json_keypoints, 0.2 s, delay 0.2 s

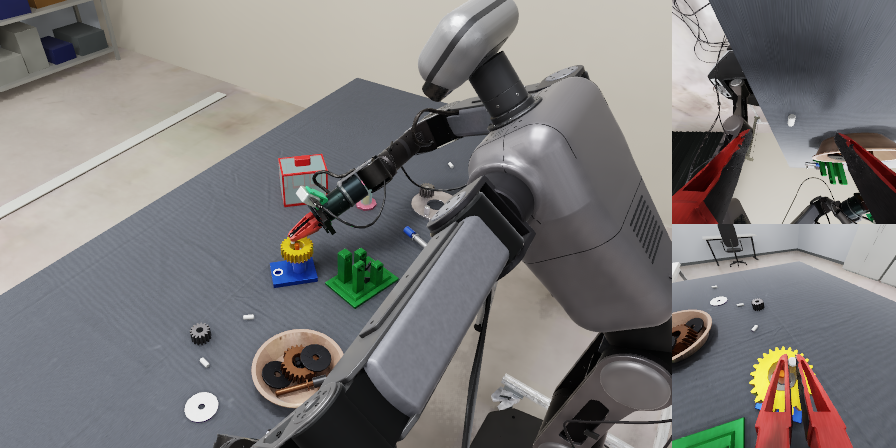R 454 62 114, 47 77 -44, 85 -53 0, 9. L 139 464 47, -6 -54 -84, 99 -12 0, 88. Camera -140 808 906, 42 -66 -63, -84 -54 0
{"right": {"points": [397.3, -30.2, 166.1, 441.5, 69.4, 113.7, 466.6, 53.9, 113.7]}, "left": {"points": [146.9, 528.9, 148.0, 192.9, 458.0, 47.1, 85.4, 470.5, 47.4]}}

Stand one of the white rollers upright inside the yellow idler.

{"right": {"points": [396.7, -29.4, 161.5, 444.8, 67.8, 109.2, 461.9, 57.3, 109.1]}, "left": {"points": [147.0, 528.8, 148.1, 193.3, 457.8, 47.1, 85.1, 470.4, 47.4]}}
